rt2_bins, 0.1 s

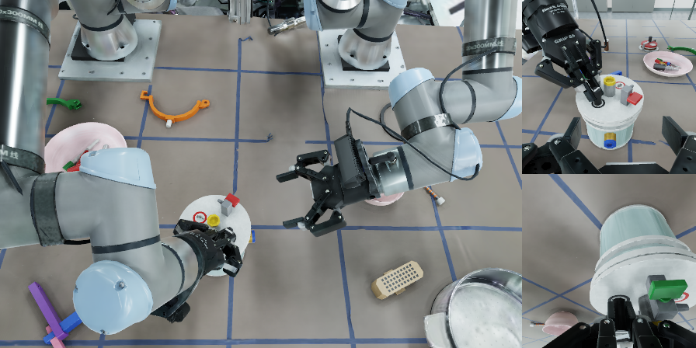R 632 -13 146, -51 36 -78, -59 -81 1, 15. L 580 85 192, 9 -89 -44, -99 -10 1, 88. Camera 876 14 801, -50 5 -86, 1 100 5

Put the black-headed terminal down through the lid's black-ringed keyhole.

0 128 128 128 128 128 128 168 128 128 128 128 128 128 0
